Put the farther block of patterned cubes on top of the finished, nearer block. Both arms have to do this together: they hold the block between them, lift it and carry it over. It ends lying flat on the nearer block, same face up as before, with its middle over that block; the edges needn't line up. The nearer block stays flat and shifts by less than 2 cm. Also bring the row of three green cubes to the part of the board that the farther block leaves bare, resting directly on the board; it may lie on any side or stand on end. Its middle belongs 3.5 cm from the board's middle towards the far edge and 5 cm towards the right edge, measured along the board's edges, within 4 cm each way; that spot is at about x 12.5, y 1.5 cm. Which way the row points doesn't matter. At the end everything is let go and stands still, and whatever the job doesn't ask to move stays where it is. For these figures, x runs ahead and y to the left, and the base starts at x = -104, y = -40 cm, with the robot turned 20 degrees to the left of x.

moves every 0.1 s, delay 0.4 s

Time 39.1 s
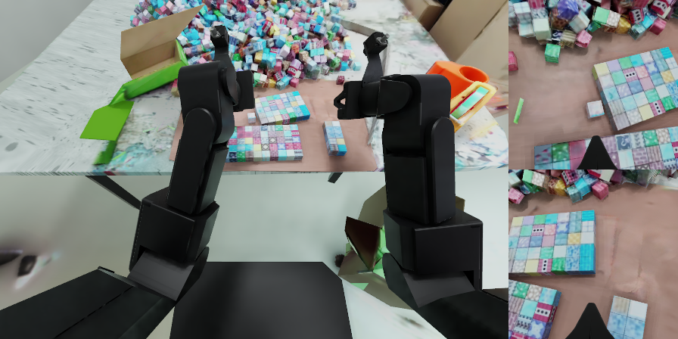C560 R541585345468570564594517528000e581599255 L488584347518575564598480495000e451600265

R503516516494496496500 L503513519492498504500e477475534
R500514513495497498500 L500515514492497502500
R498511510496498499500 L504513510493499503500
R498509508497498500500e510488511 L505510508494498500500
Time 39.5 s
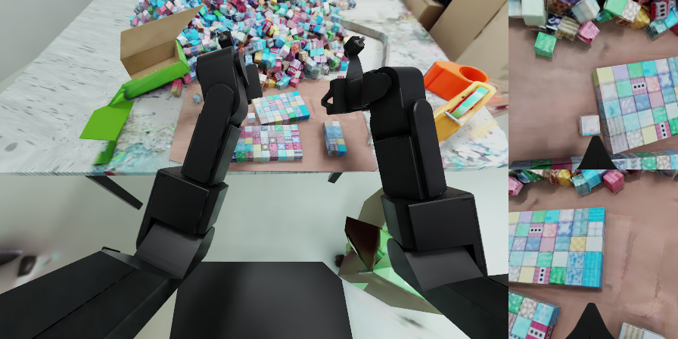C560 R538591352465575556592519533000e584595262 L492589355518582554597476505000e451594273

R497506507497498500500e513486510 L505506508496499501500
R504505506498499497500 L504506505496499500500
R502504506498500499500 L505506504496499499500e494488512
R500505505498499500500 L507504505496499499500e493485514
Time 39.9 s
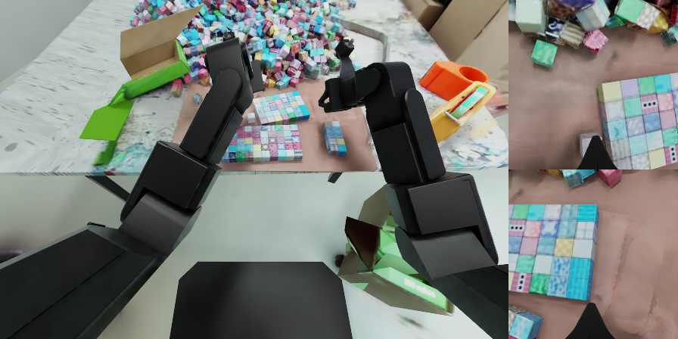C560 R536595356462577551591521536000e587591267 L491594360514587548597478512000e447588282

R498505506498498500500e508488509 L500503508498499504500
R499504506e510487509 L498505506
R504502504 L501506501e495493505
R503501502 L503502500e495494505
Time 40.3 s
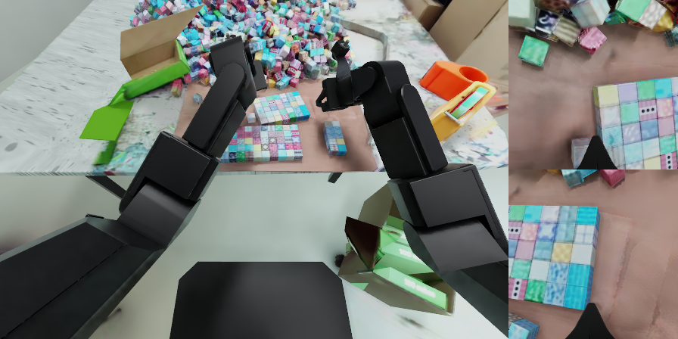C560 R537597358463579549591520537000e590588269 L493595361515589543596477514000e446586285

R502499501 L499499502
R502499501
R502499501
R502499501
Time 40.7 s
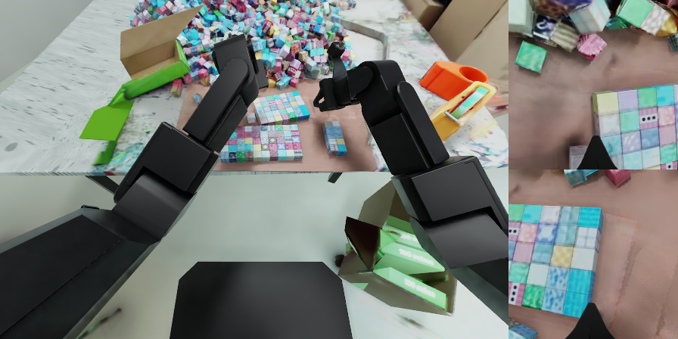C560 R536599359463580547590520538000e591586271 L493597362514590542596477516000e445583288

R501499501
R501499501
R501498501
hold
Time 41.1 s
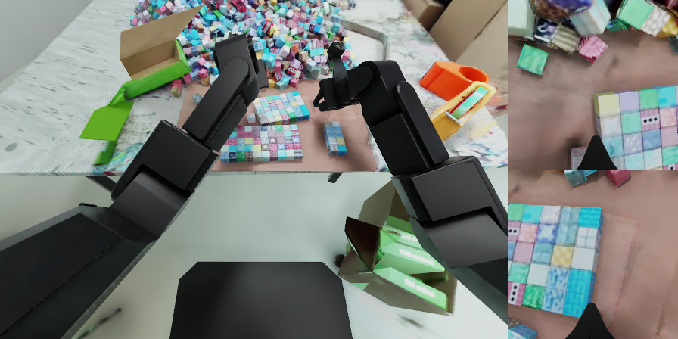C560 R536599359463580547590520538000e591586271 L493597363514590542596478516000e444582288

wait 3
R500504502 L500505501
R500510505 L500511503
R499517506 L499522503498500499500
R498521507 L500528502497499498500e495500498
R496522504e499497503 L501530498496499498500e495501498
R495521502e499498502 L497527498
R496517499 L494522498
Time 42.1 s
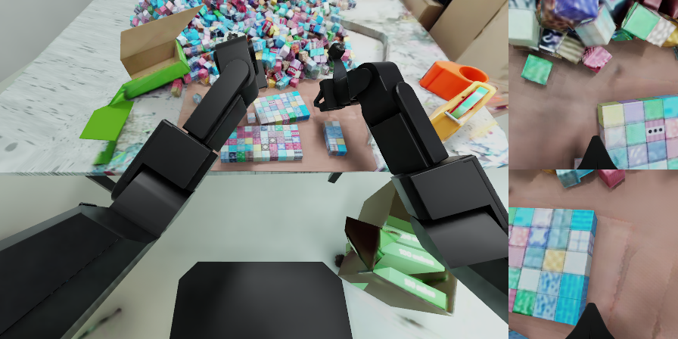C560 R538601361463579548591520537000e592585271 L492599366512589545596479516000e444582288

R500513500 L495522495497499499500
R498509498 L498515494497499499500
R497508496 L499509494497499499500e493497501
R495507496 L503505497e495494504
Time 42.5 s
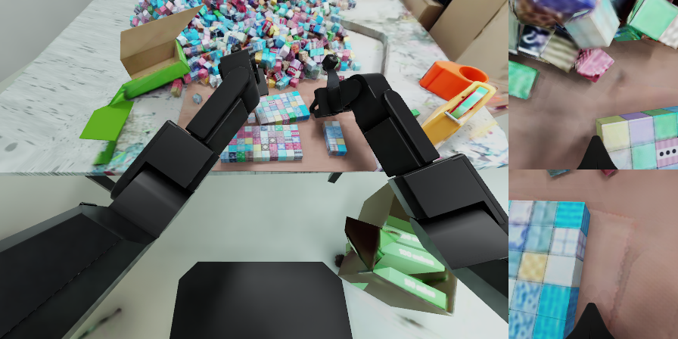C560 R537609363463579548591520537000e591585272 L493606367513589544596478516000e444582288

R491507495 L504505498
R486505496 L510504497
R482504496 L514505496
R478503497 L519503495
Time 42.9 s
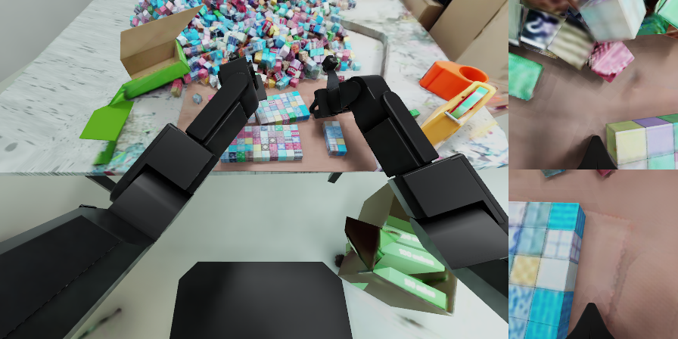C560 R537609363462579549591520537000e591585272 L493609367513589543596477518000e444582288

R473502497 L522502493e509493506
R474502496498498501500 L517501494e503493506
R479501496498498502500 L511500495499503500500
R478494495499497502500 L510493494499503498500
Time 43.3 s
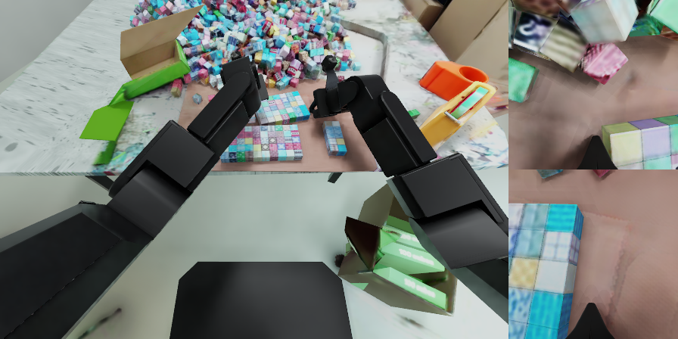C560 R536609364465580549592519535000e591585272 L495609367512589543596478519000e444581289

R479486495500497502500 L510485494499502498500
R479474496501496502500 L509473496
R479461498502496502500 L509461499502503498500e491476518
R479456502504496503500 L509458502504503498500e489473520
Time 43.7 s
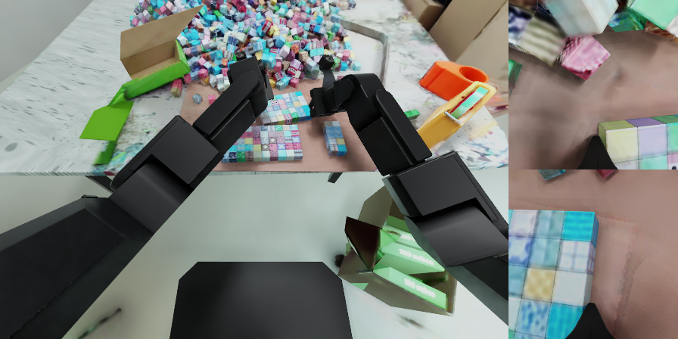C560 R535609364466581548592519533000e589585274 L497609367511590542596479520000e445578292

R479460501505496503500 L509461501504505499500
R482477498503497503500e500493507 L511478497502504498500
R482488497503497503500e500495504 L511490495501503498500
R484492495502495501500 L512494494501503498500
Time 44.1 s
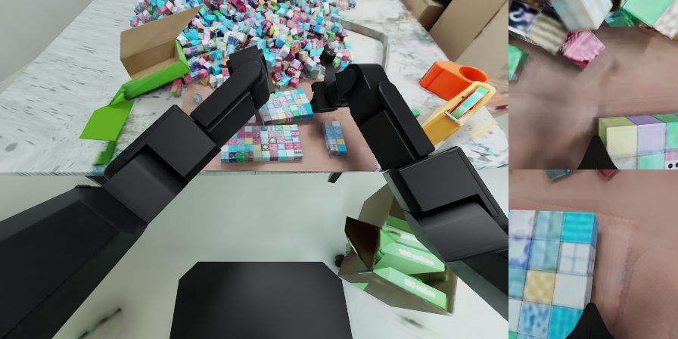C560 R534601363467582546592519534000e589583276 L496600366511591541595479522000e443574295

R484491496502496501500 L513494495501504498500
R485491496502496501500 L513493495501504498500
R484491496503496501500 L513493495501503498500
R484491496503496501500 L513493495501503498500
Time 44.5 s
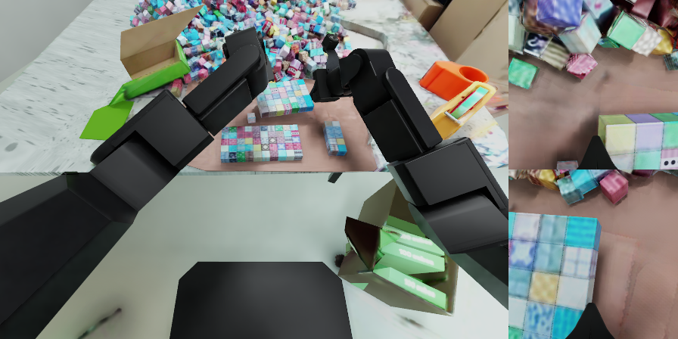C560 R534597363466582546592520533000e590581278 L496597367511591541595479522000e441570298

R484491496503496501500 L513493495501503498500
R484491496502496501500 L513494495501503498500
R484492496502496502500 L512494495501503498500
R481492492503497502500 L510494491501504498500
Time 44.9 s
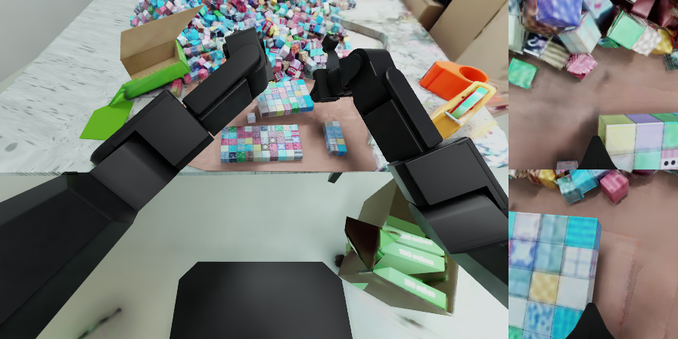C560 R534597363466582546592520533000e590581278 L496597367511590541595479521000e441570298

R479492487503498502500 L508494487501505498500
R473492474503499501500 L502495479501507499500
R467496463501501502500e494511489 L498498471500508499500e473497496
R461497457501500503500e492513488 L493501467500508499500e466496494
R460494456502498501500 L492497467501510500500
R470493468503499502500 L501494475501508498500
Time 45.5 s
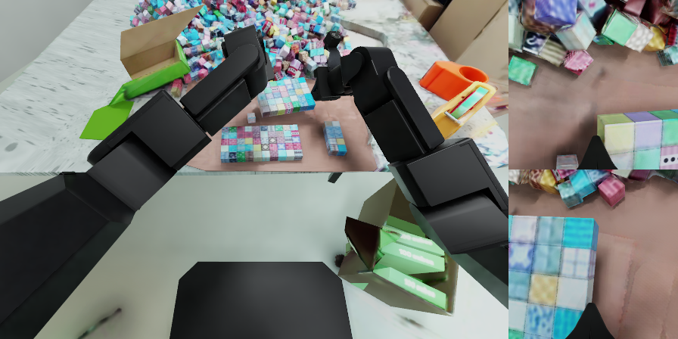C560 R534595361469581549594518529000e590582277 L496594364513590542596478517000e437569298

R471497468501500503500 L493501475499506499500
R476499464500504502500e493506494 L484506472498506500500e468493492
R473498468500500503500e497502499 L485505476499505500500e470489495
R476499470502498501500 L484502481501504502500
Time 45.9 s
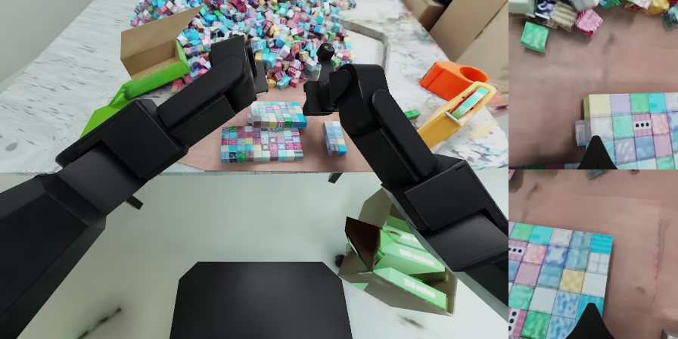C560 R525595348471581551595519525000e589585273 L494593354518589542597477507000e427568296

R484500474501502501500 L491498482501504499500
R482503472499500502500e495504497 L493501481500504499500
R480506476e497501499 L491509482499503499500e482495493
R485506482 L492514484e485495494
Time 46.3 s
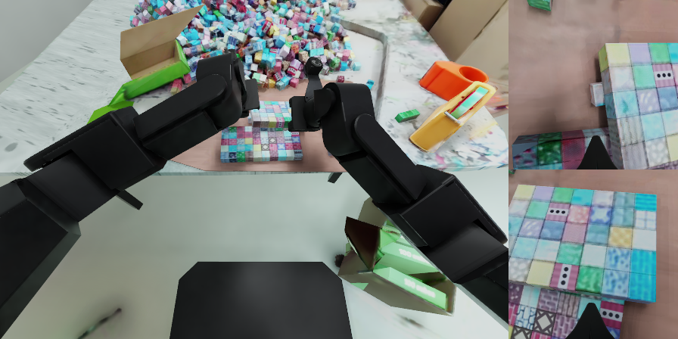C560 R520595339474580554597519518000e587587272 L489596346519590539598479502000e419567293

R490506486500499501500 L490509489
R493506488 L495505493
R492507489e502498501 L497507493
R492506491e503495503 L496511493
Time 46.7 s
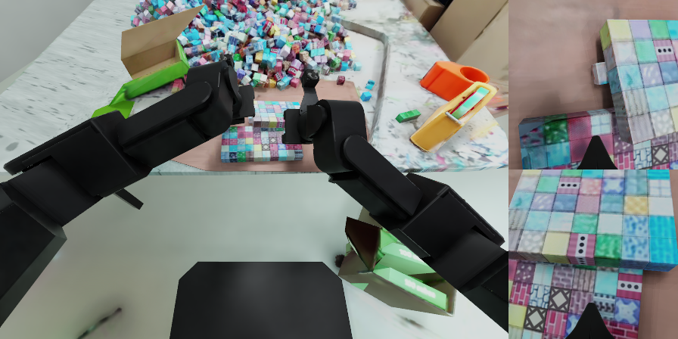C560 R516597332474580554597520517000e586588271 L487598340522590538597478497000e415567291

R495506492 L495511493
R497501497 L495510494e494500496
R497502497 L495509496e495499497
R498504496e504496502 L494507497
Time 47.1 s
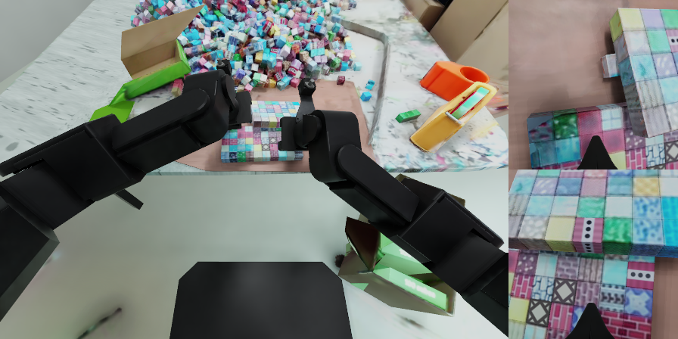C560 R514602329474581552597520516000e586589270 L487599339522589539597477497000e413567290

R498502497e504495503 L495504498
R500500497 L495503498
R498496499 L495503498
R498496499 L495503498
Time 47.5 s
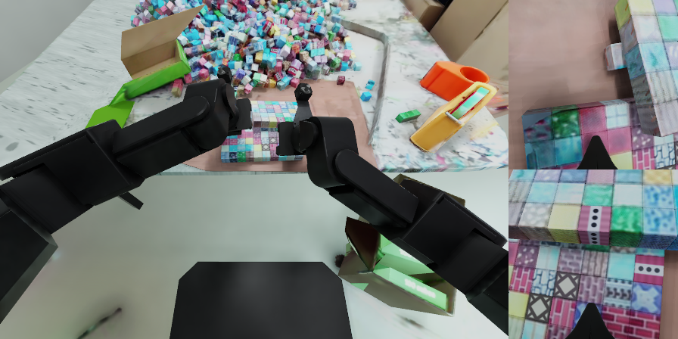C560 R514603329473580553596522516000e587588271 L487602338523589539597477496000e413568290

R498496500 L495503498
R498497500 L496503497
R498497500 L497503497
R498497499 L499501498
R498498499
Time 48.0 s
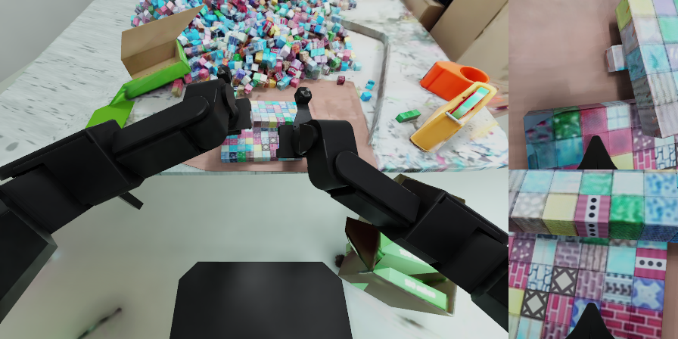C560 R514604328474581553597520516000e588588271 L486602338522589539597477497000e412568289

R498497499
R498498499
R498498499
R499499499
